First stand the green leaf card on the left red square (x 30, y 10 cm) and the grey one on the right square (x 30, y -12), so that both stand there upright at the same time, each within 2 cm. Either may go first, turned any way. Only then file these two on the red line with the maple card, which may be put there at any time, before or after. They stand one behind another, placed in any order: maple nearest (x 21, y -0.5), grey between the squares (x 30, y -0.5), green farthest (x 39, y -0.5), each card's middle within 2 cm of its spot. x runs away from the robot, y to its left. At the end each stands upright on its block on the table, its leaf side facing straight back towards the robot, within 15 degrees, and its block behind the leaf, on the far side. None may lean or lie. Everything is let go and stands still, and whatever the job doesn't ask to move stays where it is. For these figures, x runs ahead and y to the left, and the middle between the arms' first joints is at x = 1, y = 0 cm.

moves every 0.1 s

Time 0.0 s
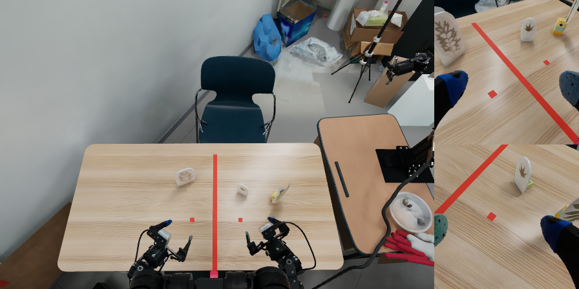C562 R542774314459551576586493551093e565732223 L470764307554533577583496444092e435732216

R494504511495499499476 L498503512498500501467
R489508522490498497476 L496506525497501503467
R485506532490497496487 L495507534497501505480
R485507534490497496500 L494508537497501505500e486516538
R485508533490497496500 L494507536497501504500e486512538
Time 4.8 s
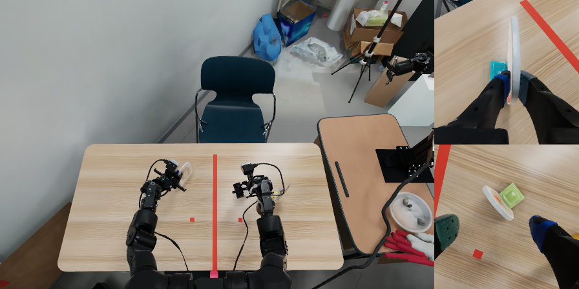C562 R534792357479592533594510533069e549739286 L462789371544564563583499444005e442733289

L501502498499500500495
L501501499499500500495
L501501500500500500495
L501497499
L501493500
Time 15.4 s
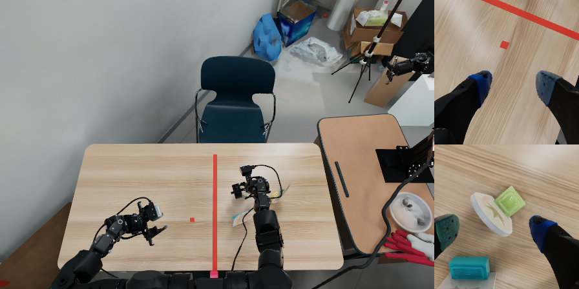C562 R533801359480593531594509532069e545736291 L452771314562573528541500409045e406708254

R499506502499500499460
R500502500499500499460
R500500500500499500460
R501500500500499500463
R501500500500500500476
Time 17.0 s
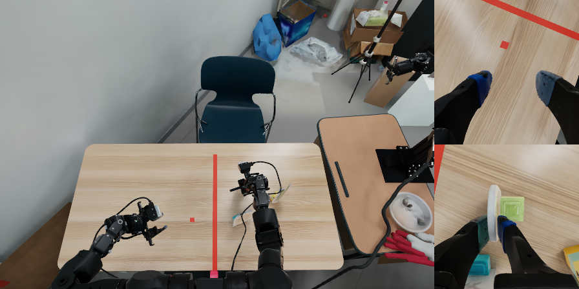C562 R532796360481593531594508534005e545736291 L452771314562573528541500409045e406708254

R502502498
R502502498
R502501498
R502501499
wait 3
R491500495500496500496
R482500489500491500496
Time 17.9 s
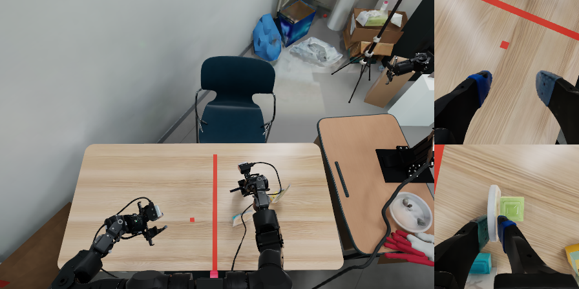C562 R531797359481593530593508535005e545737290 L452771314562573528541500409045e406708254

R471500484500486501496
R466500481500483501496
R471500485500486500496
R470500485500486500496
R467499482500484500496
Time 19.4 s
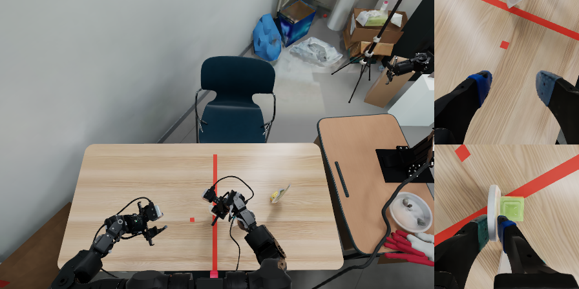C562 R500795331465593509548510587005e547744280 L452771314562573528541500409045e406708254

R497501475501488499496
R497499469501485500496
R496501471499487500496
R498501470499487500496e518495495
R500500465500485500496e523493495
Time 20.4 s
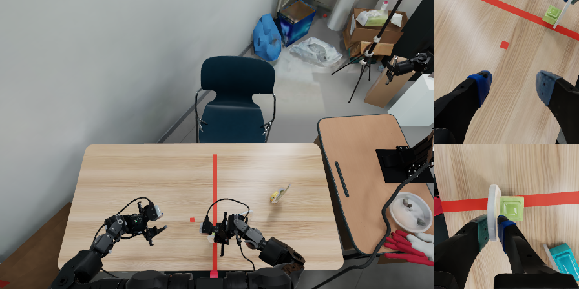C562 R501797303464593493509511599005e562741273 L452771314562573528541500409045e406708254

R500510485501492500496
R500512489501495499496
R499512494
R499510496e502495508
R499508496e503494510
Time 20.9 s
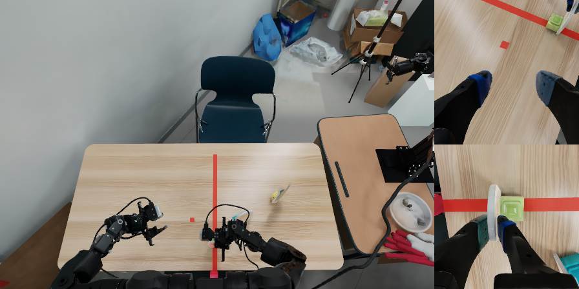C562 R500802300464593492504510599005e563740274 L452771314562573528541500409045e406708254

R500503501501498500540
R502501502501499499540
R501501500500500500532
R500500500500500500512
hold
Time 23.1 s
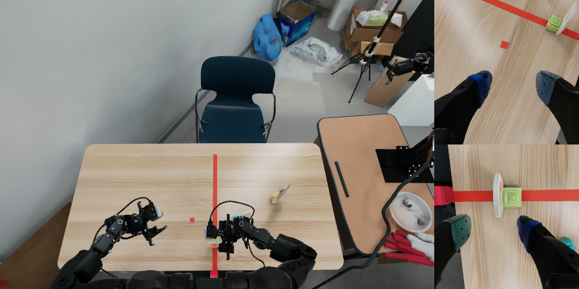C562 R504792301461592493504510599045e571733276 L452771314562573528541500409045e406708254

R511495504501509503500
R519493506502514505500
R521491506502517507500
R525491507502518506500
R524490507503518507500
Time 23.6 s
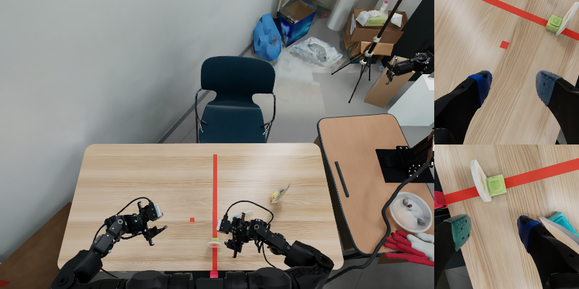C562 R513787305451587508529507596045e580727268 L452771314562573528541500409045e406708254

R524491507504518506500
R525491506503518506500
R524491506504518506500
R526491506504518505500
R524491505504518505500
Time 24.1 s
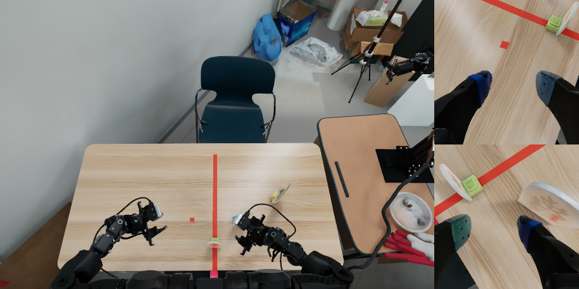C562 R526782310448579531557506582045e587716260 L452771314562573528541500409045e406708254

R525492507505518504500
R524492507505518503500
R523493507504518502500
R521493508503518502500
R520493508503519501500
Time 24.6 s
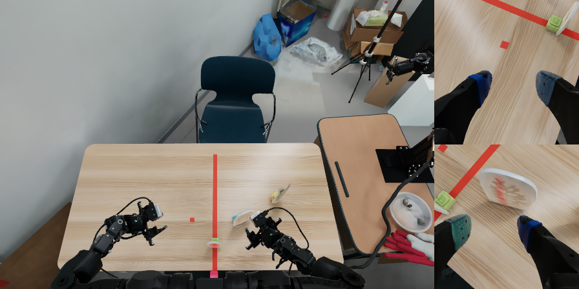C562 R537777315458573553581504559045e590708256 L452771314562573528541500409045e406708254

R519493509503519500500
R516493509502518500500
R515494511502518500500
R515494511502519500500
R513495511500519499500
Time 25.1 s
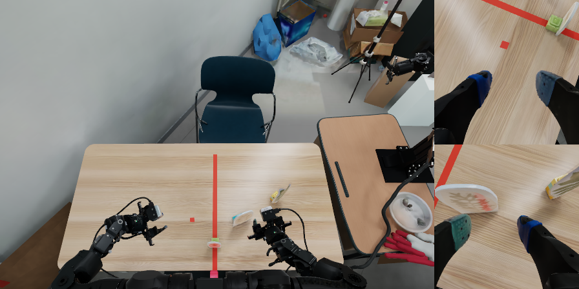C562 R547774320480572567596500528045e590707255 L452771314562573528541500409045e406708254

R509495512499519500500
R508494513500519501500
R508493515501519500500
R508494514499519500500e478552482
R508493515500519501500
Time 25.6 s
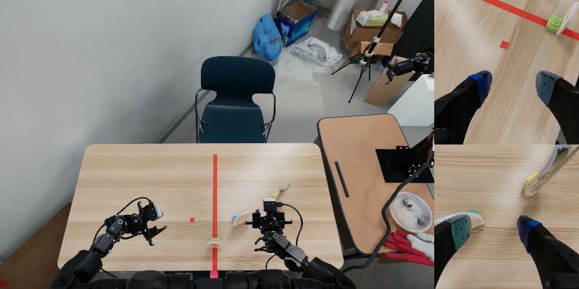C562 R551771327503572569600498497045e585721254 L452771314562573528541500409045e406708254

R515497510498524501500
R515499510498524502500
R512498511498521502500
R513495514499521501500
R512496514499521501500e458527521
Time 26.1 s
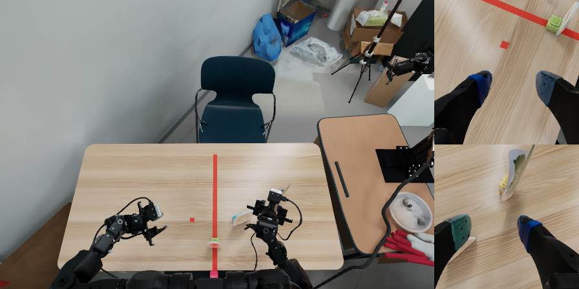C562 R557769332529574561592496461045e565743254 L452771314562573528541500409045e406708254

R510497513498521502500
R509498511498518502500
R508498510499515502500
R507500507499513502500e472506517
R503501504499508501500e476505510
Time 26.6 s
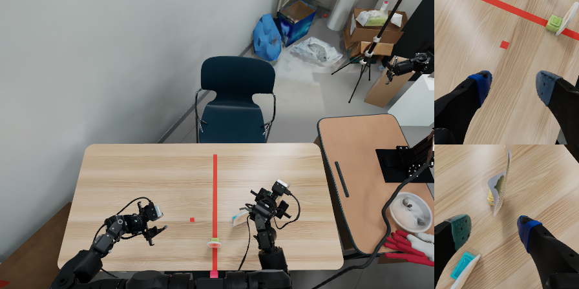C562 R561767337543574551579496439045e550749263 L452771314562573528541500409045e406708254

R502502503498507501500
R504502503498508501500
R505500504499509502500e477501513
R504500504499509502500e472501513
R502502503498508502500
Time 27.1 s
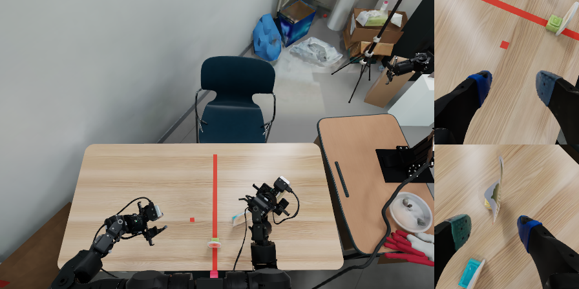C562 R563766339549575544570496429045e542749268 L452771314562573528541500409045e406708254

R502502502498504501500
R500503500
R499503498e493501500
R499503498e493501500
R498503499
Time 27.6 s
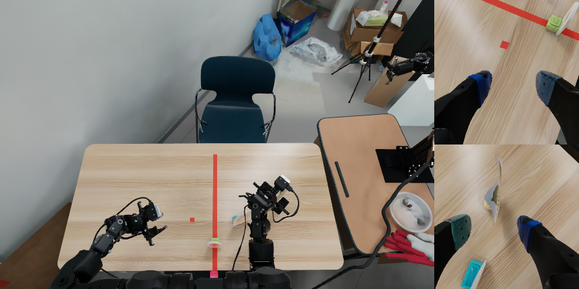C562 R563766339549576542569496427045e539749269 L452771314562573528541500409045e406708254

R500502499
hold
hold
hold
hold
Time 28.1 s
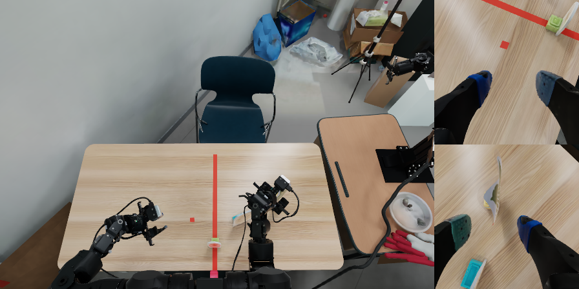C562 R563766339549577542569496427045e539749270 L452771314562573528541500409045e406708254

hold
R507511505
R513522510
R516528511e493499504
R518524511e492498506
R510520509
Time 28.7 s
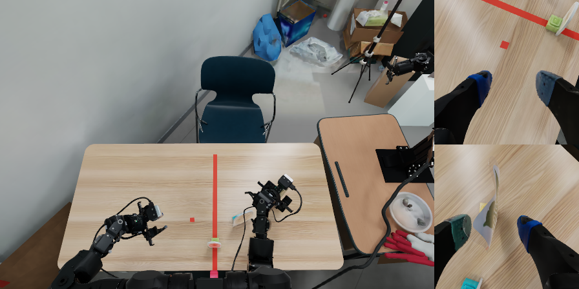C562 R570776344550576542568495427045e538749271 L452771314562573528541500409045e406708254

R508516507
R508513507
R506510505
R505504502500501500460
R503499501501501500460
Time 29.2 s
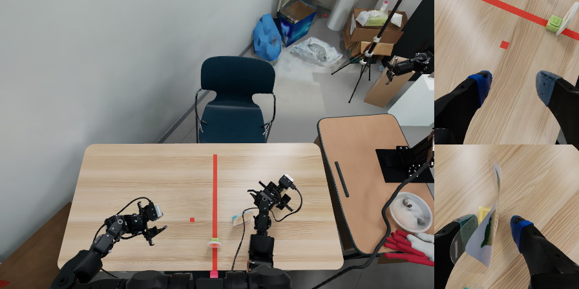C562 R571782346549577541568495427022e538748273 L452771314562573528541500409045e406708254

R503498501501500500468
R502498500501500500488
R502499500
R502499500
R502499500
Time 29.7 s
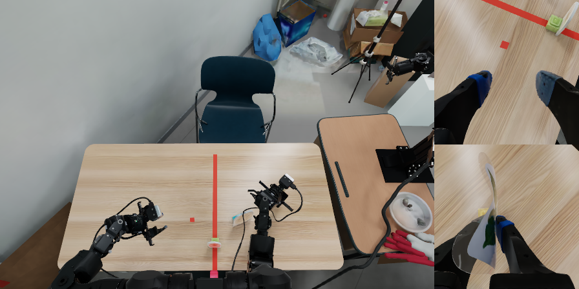C562 R571781346549576542568496427002e538748273 L452771314562573528541500409045e406708254

R502496499
R501493499
R501487500
R500484501
R500488502e496499504
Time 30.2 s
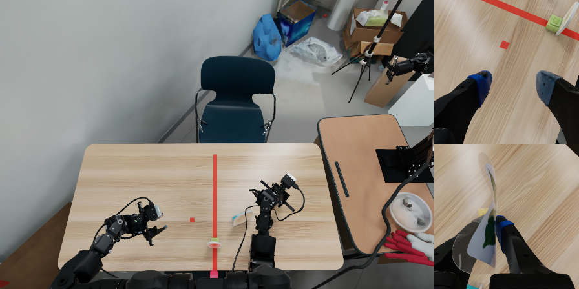C562 R572777346549577541568496427002e538748273 L452771314562573528541500409045e406708254

R499493503e495499503
R498498502
R497499502
R497499502
R497499502
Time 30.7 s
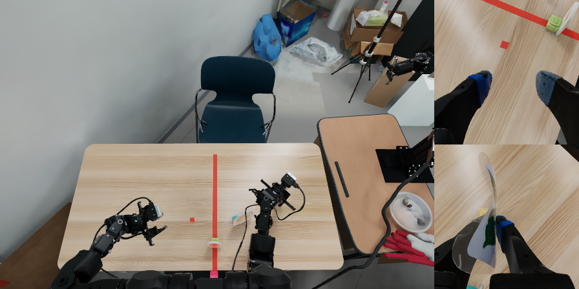C562 R572777346549576542568496427002e537748273 L452771314562573528541500409045e406708254

R499499501
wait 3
R487499500500495500499
R474499500500490500499
R463501500499487500499
R460504498498486500499
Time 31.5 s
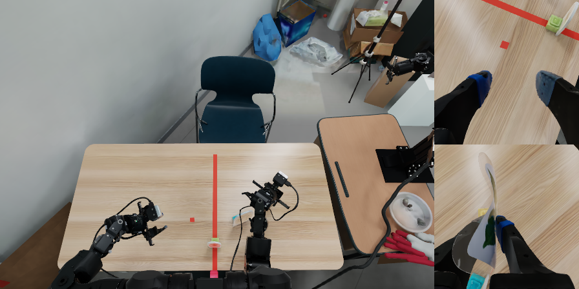C562 R562775347544576549577497436002e535749271 L452771314562573528541500409045e406708254

R463502498499486500499
R464502498499486500499
R463501498499486500499e504503490
R463502498499487500499e507502491
R465502498500487499499
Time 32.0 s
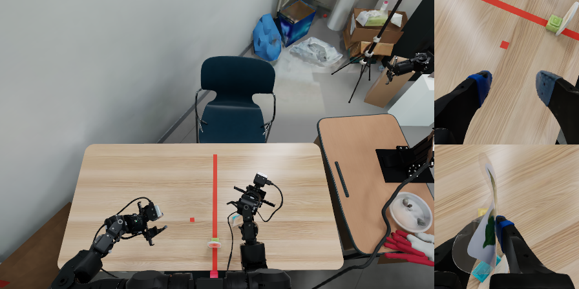C562 R544774347531576557590496456002e534750267 L452771314562573528541500409045e406708254

R464502497500486499499
R464502497499486500499
R462501498499486500499e505500499
R461501498499486500499e507500501
R465501498500486499499
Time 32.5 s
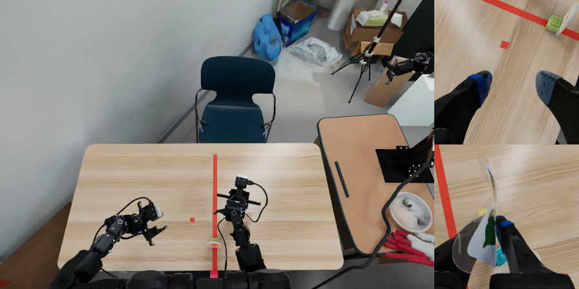C562 R526775346517576562597496478002e534750265 L452771314562573528541500409045e406708254

R465500497500487499499
R463500496500487500499
R460501495499486500499e502499504
R461501492499486500499e505499504
R464500490500487499499
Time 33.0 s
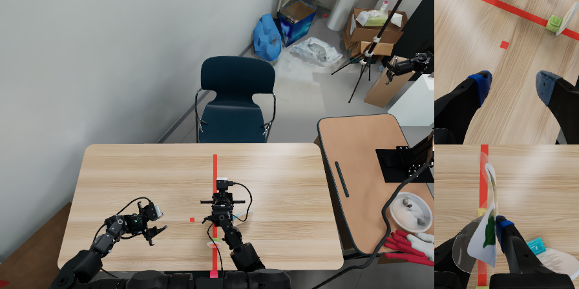C562 R508774343503576565600496501002e534750266 L452771314562573528541500409045e406708254

R465502488500488499499
R477502492499492500499
R476502489499493500499e501500502
R472502484499492500499e501500501
R465502480499489499499
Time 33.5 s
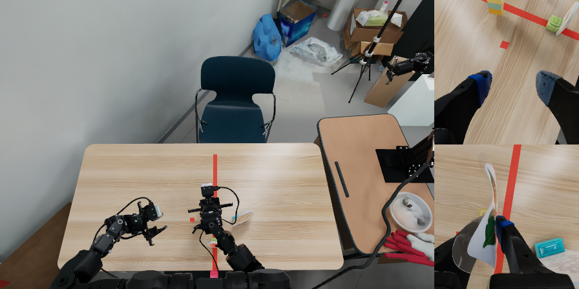C562 R495774337493576564599495516002e532750266 L452771314562573528541500409045e406708254

R479501488500493499499
R477502486500494500499
R473504482499493500499
R465506477498490501499
R471511480499492500499
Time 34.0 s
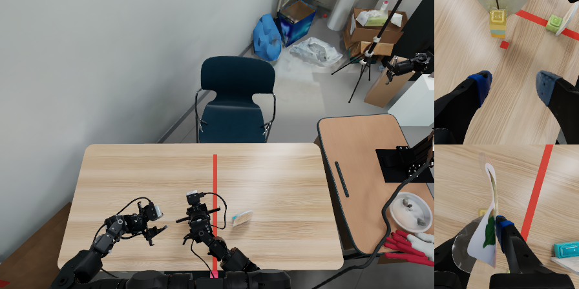C562 R482773330484575564596496529002e529750265 L452771314562573528541500409045e406708254

R477516483499493499499
R487519488498496499499e501500499
R495518493e504501501
R500514497
R503510499
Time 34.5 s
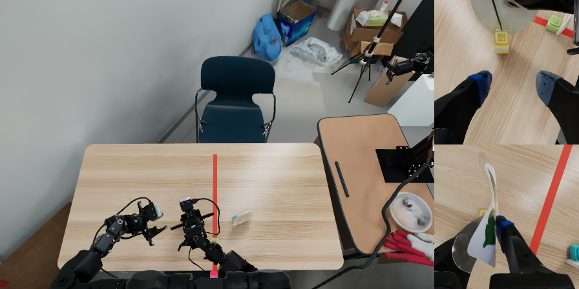C562 R476779327481576562594496533002e528750264 L452771314562573528541500409045e406708254

R502507499500500499540
R503506498500500499540
R502506497499500499534
R502505497499500499514
R502504497
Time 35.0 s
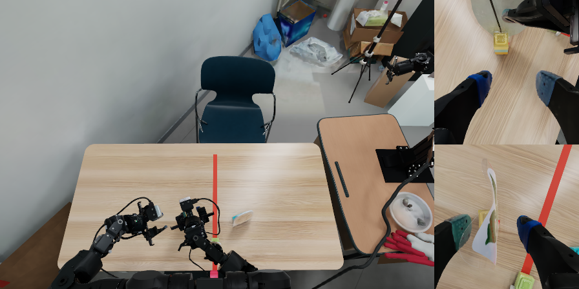C562 R477779327481575563594496533045e529750264 L452771314562573528541500409045e406708254

R502504497
R501504498
R501502499
R501494497
R502485495
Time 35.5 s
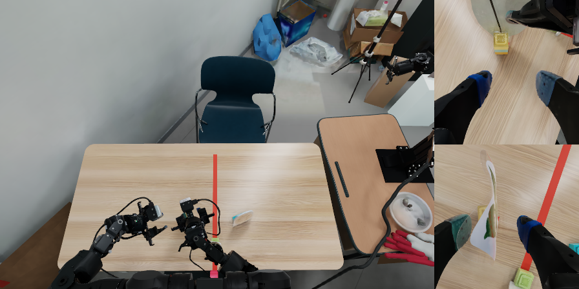C562 R477779326482577562594495533045e529750264 L452771314562573528541500409045e406708254

R501472494
R502466494
R501462493
R501460494
R499473497
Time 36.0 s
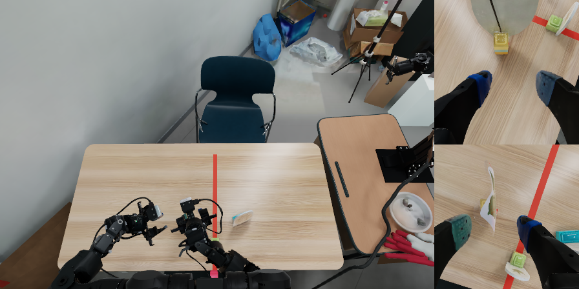C562 R480765322483577561594495533045e529750265 L452771314562573528541500409045e406708254

R497486501
R498496501
R498497501
R498497501
R498496501
R499497501
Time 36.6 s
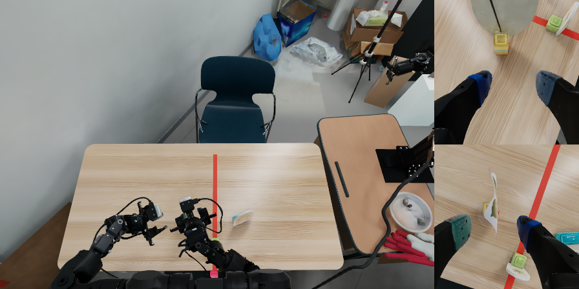C562 R479764322482576562594496533045e529749266 L452771314562573528541500409045e406708254

hold
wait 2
R512499504501497501500 L511494500500499502500
R525499508502493502500 L523487500499498503500
R539500513502493501500 L534481500499498502500
R540500513502493501500 L536480501500498502500
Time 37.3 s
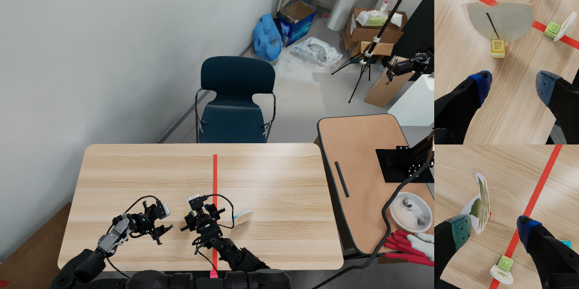C562 R487762325473575561590497543045e539750266 L460767314557577529546500411045e406709255

R540499513503493501500 L538479500500499501500
R540500512503493502500 L538479500500499501500
R541501511502493502500 L537479501500498501500
R541501511502494501500 L538479501500498501500
R527500508501497500500 L524486500
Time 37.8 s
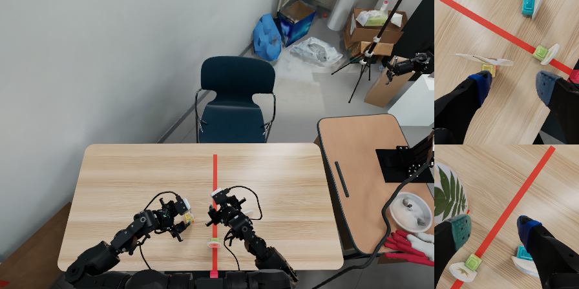C562 R504762332462571560583498555045e557746264 L476759315553580530549500413045e410717263

R527501507501496500500e524490496 L526489500500501501500
R531501508501493502500 L529492501498499503500
R545503513502494500500 L541488501498500501500
R529503507 L524493500
R529502504500498500500 L525499501499502502500
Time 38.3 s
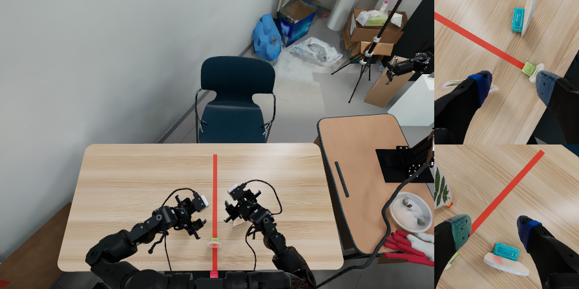C562 R516761336453568557576499565045e568740262 L489755316549583528551499414045e419725275

R531501501500494503500 L529506503498501505500
R545502504500494501500 L540507503498502503500
R542500494500495501500 L534513504497502504500
R538498485500497501500 L532518504497503505500
R535498478499497501500 L530521505497503505500
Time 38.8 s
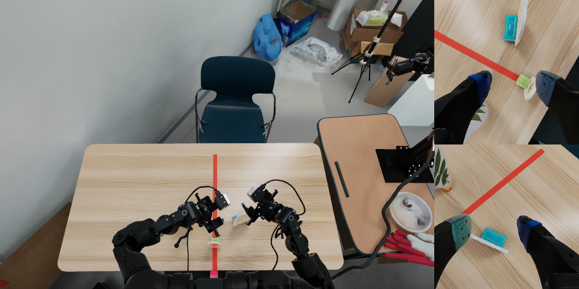C562 R532759333444565552568501573045e578732255 L506761318544587523547499412045e433730287

R522499486 L519513503498502503500e517496514
R517498482e516474482 L518514504498502503500e517495513
R515495473e517466473 L523518507498503505500
R518496469499500499500 L528521504498503505500
R511498478 L518514503499502503500
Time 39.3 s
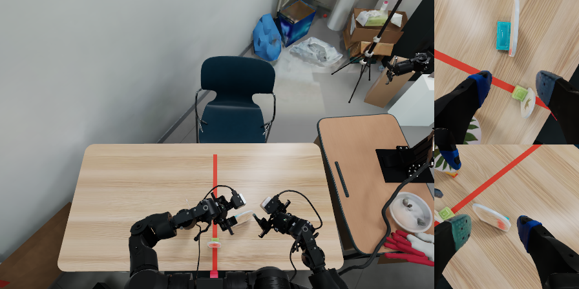C562 R541758323443565551568501574045e585720244 L516769320539590517544498410045e445730293

R509497481 L514512503499502503500
R508496483e502484483 L514511504499502503500
R507497484e502483484 L515510502499502502500
R506499485 L511509503e516505499
R504498488 L509507503499501502500e514505498
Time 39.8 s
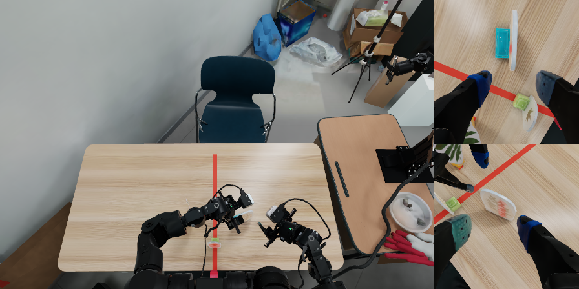C562 R544756316443565551567501574045e585715236 L522774322536592515541499409045e453730295

R504498491499500501500 L509506499
R503498493e502487495 L508505500
R504499493e503485495 L507506500499501501500
R504499492 L506506499
R503499493 L507505500
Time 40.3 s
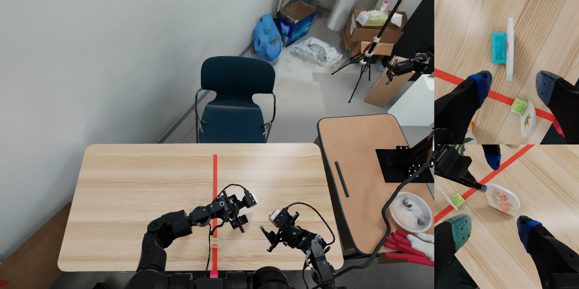C562 R546755312442565550567502574045e585712233 L525776322535593514541498409045e457731295

R501499496 L504504500
R501499498e502493500 L502502499
Re503492501 L501502499
L501501499
L501501499
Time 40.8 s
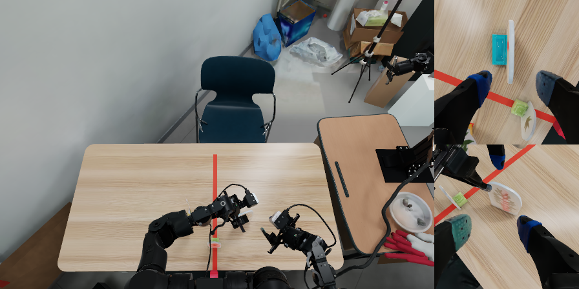C562 R546755311442564550567503574045e585711232 L526776323535593514541498409045e458731295

L501501498
L501501498
hold
hold
hold
